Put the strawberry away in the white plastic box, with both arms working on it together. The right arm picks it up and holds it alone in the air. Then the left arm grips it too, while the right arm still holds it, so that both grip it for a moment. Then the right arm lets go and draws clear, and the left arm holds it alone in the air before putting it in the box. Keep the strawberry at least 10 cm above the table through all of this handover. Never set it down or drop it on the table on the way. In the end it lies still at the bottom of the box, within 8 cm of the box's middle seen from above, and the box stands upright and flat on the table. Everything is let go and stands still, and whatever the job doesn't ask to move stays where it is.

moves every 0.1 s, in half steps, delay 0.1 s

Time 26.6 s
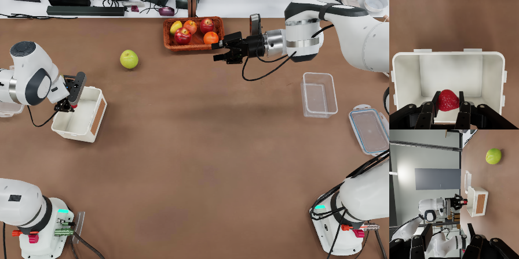C566 R516698414402517494517599501060e626620329 L380753385500600502485502401033e367611292

L505610514
L505604514
L505592514
L504580512
L504556512
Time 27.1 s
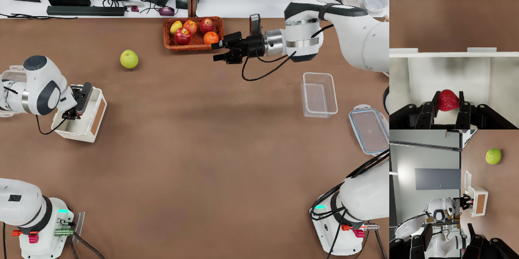C566 R516698414402517494517599501060e626621329 L381768385500600501485501401033e369614305

L503546515
L502540516
L503538518
L503538518
L503538518
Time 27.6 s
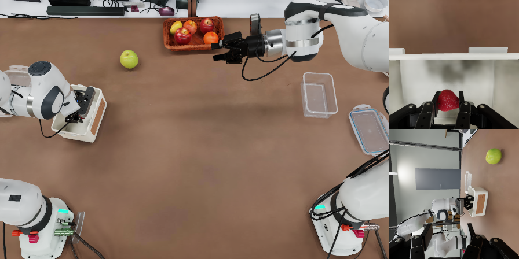C566 R516698414402517494517599501060e626621329 L381772385500600501485501401033e369615311

L502538516
L502538516
L502536516
L502530516
L500524517
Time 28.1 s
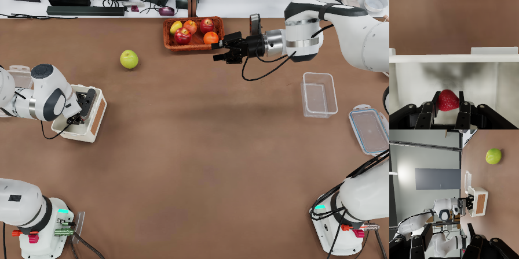C566 R516698414402517494517599501060e626621329 L381775385500600501484501401033e369617314

L500520517
L500518517
L501518514
L499514508
L498510504
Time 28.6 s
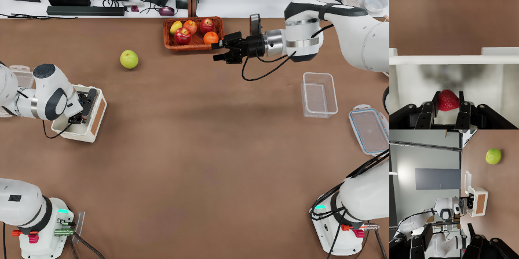C566 R516698414402517494517599501060e626621329 L382778386500600500485500401033e370618317

L497502502
L497498500
L497494500
L498494497
L498494497
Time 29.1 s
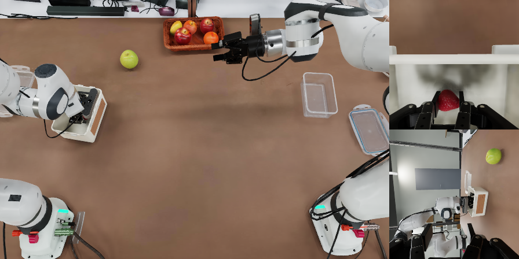C566 R516698414402517494517599501060e626621329 L381779387500600500485500401033e370619319

L499494496
L500494497
L500494497
L500494497
L500494497
L499494496
L499496496
L500498493
L500500493
L500500493
L501500494
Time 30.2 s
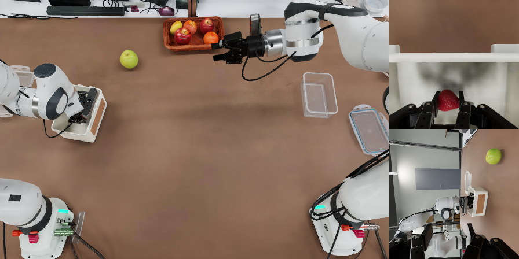C566 R516698414402517494517599501060e626621329 L381778387500600501485501401033e370618318

hold
hold
L500500500500500500523
L500500500500500500523
L500500500500500500523
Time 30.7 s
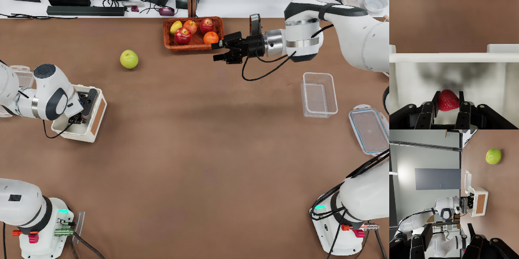C566 R516698414402517494517599501060e626621329 L381778387500600500485500401040e370618318

L500500500500500500516
hold
hold
hold
hold
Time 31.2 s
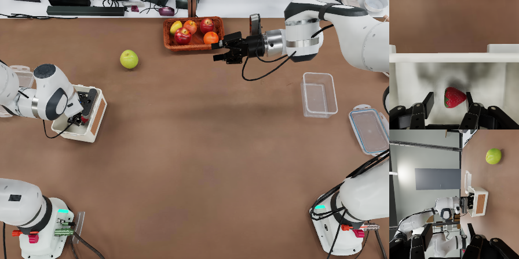C566 R516698414402517494517599501060e626621329 L381778387500600500485500401056e369617316

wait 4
L500474500
L500450500
L500410500
L502378499
L502358499
L503350498
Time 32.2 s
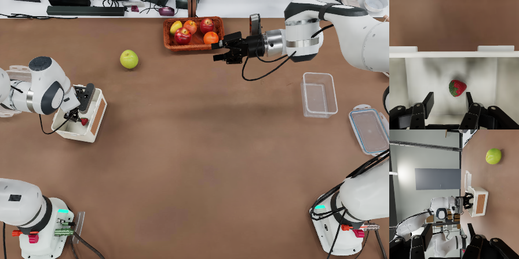C566 R516698414402517494517599501060e626621329 L381764387499600500485499401056e368614305

L505352496
L509356499
L511400502
L513442508
L516480508
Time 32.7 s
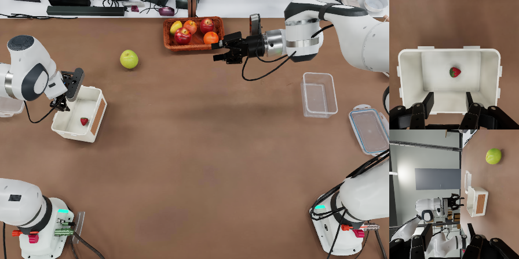C566 R516698414402517494517599501060e626621329 L379740385498600502485501401056e366610284

L517502510496500495500
L517508510496500495500
L518508512496500495500
L517506513496500495500
L514504512
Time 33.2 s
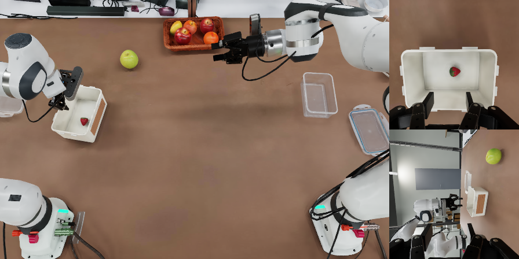C566 R516698414402517494517599501060e626621329 L380740385498600501485501401056e366610282

L509502513
L504502509
L501500504
hold
L498498497
